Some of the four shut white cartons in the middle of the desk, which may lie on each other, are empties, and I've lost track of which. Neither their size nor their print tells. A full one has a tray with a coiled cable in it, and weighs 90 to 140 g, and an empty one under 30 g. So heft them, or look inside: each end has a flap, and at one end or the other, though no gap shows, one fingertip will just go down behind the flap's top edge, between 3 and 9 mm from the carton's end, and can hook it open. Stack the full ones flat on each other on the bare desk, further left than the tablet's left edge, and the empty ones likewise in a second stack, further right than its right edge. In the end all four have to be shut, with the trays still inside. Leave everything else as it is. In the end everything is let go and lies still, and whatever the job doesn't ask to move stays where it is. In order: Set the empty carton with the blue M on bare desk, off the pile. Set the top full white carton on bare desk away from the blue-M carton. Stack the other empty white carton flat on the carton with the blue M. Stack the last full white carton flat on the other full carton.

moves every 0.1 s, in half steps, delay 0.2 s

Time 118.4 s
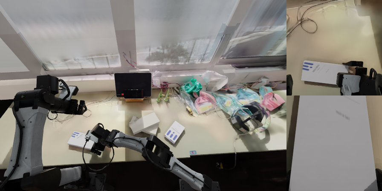C550 R424708322437577512519501598097 L414636340505588547600499492098

R621352514502536502500
R641362519502542504500
R648372531502548508500
R652382539502550510500
R652386539503552512500
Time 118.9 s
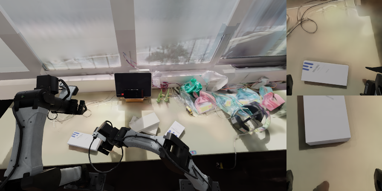C550 R445690319444580519532500595097 L414636340505588547600499492098

R652388535503550512500
R654390533503550512500
R658398528502550510500
R660404528502548510500
R661410526500548508500
